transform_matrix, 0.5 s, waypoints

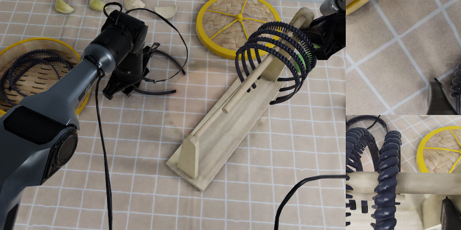R 544 -187 194, 42 67 -62, 86 -52 2, 11. L 499 158 12, 12 7 -99, 85 -52 7, 24. Camera 6 0 753, 50 6 -86, 12 -99 0
right matrix: 0.305 0.857 0.416 0.544 0.540 -0.515 0.665 -0.187 0.784 0.021 -0.620 0.194; gripper: 0.011
left matrix: 0.509 0.852 0.123 0.499 0.852 -0.519 0.072 0.158 0.126 0.068 -0.990 0.012; gripper: 0.024

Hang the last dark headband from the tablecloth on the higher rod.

right matrix: 0.304 0.857 0.416 0.543 0.540 -0.515 0.665 -0.187 0.785 0.023 -0.619 0.194; gripper: 0.006
left matrix: 0.513 0.848 0.134 0.503 0.849 -0.524 0.063 0.159 0.124 0.081 -0.989 0.010; gripper: 0.000
